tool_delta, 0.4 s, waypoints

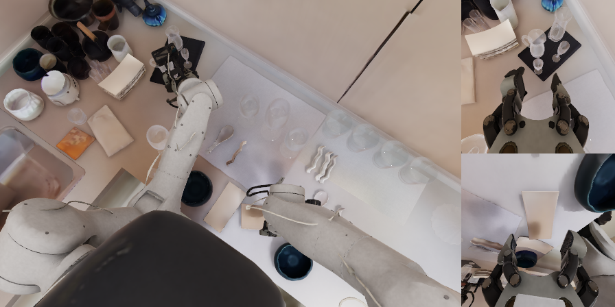R 117 878 45, 0 100 0, -9 0 -100, 94. L -170 833 484, -39 64 67, 87 0 50, 49. Camera 955, 0 97 26, 100 0 0

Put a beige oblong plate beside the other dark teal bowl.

R497502566506500500501 L500500500500500500499
